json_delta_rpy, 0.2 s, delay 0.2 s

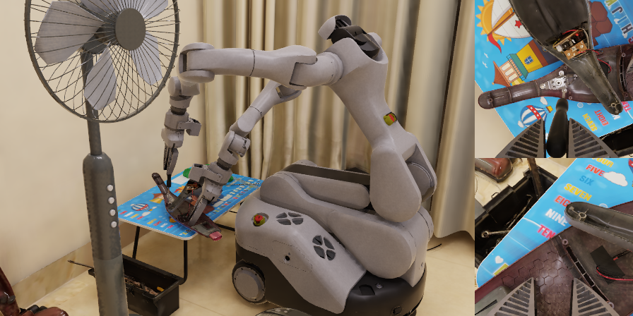R 435 266 22, 37 31 -88, 64 -77 0, 39. L 571 242 185, 25 2 -97, -87 44 -22, 24. Camera -689 1515 875, 56 -76 -34, -81 -59 0

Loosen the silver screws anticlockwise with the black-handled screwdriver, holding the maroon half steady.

{"right": {"grip": 0.33}, "left": {"position": {"x": 0.5, "y": -0.1, "z": 0.8}, "rotation": {"roll": -1.5, "pitch": 0.9, "yaw": 16.5}, "grip": 0.00}}
